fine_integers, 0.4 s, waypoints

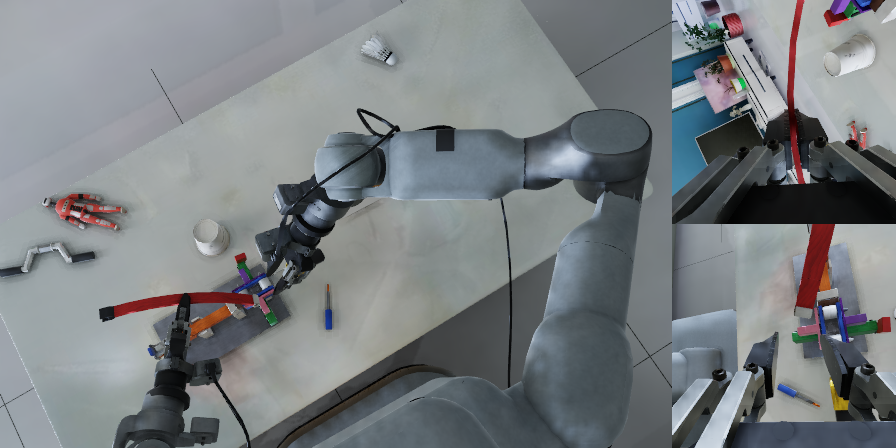R 348 14 254, -18 56 -81, 97 -6 -26, 37. L 391 163 267, 80 -43 -42, -23 43 -87, 5. Camera 143 0 1365, 21 -12 -97, -48 -88 0
34825,1352,25365,-19157,-16706,-3277,3708,39140,16279,26694,-8627,20222,-10945,469

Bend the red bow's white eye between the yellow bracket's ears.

36008,2925,26257,-20189,-14515,-3624,3758,39132,16276,26686,-8626,20227,-10943,0
